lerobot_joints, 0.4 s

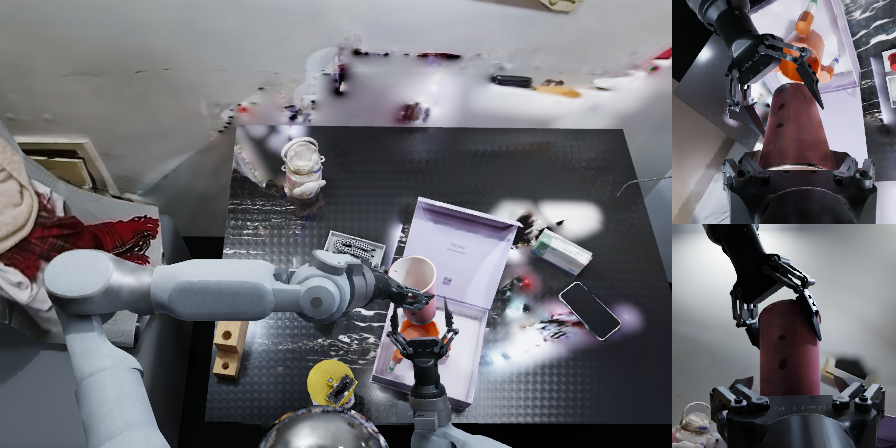R joints -64 41 -36 105 -14 25 75, 412 -172 262, 86 12 49, -2 -96 27, 95. L joints -19 -59 60 -117 48 -21 47, 422 -161 302, 34 -63 -70, 65 69 -31, 82. Camera -31 -5 1344, 49 0 -87, 3 -100 1
{"right_j1.pos": -63.7, "right_j2.pos": 40.6, "right_j3.pos": -36.3, "right_j4.pos": 104.6, "right_j5.pos": -14.5, "right_j6.pos": 25.4, "right_j7.pos": 74.8, "right_grip.pos": 93, "left_j1.pos": -18.9, "left_j2.pos": -58.5, "left_j3.pos": 60.5, "left_j4.pos": -117.0, "left_j5.pos": 47.6, "left_j6.pos": -21.3, "left_j7.pos": 47.1, "left_grip.pos": 80}

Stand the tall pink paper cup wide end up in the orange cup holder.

{"right_j1.pos": -64.8, "right_j2.pos": 40.6, "right_j3.pos": -36.6, "right_j4.pos": 104.0, "right_j5.pos": -16.2, "right_j6.pos": 26.0, "right_j7.pos": 76.3, "right_grip.pos": 99, "left_j1.pos": -18.9, "left_j2.pos": -58.6, "left_j3.pos": 60.4, "left_j4.pos": -117.1, "left_j5.pos": 47.5, "left_j6.pos": -21.3, "left_j7.pos": 47.0, "left_grip.pos": 74}
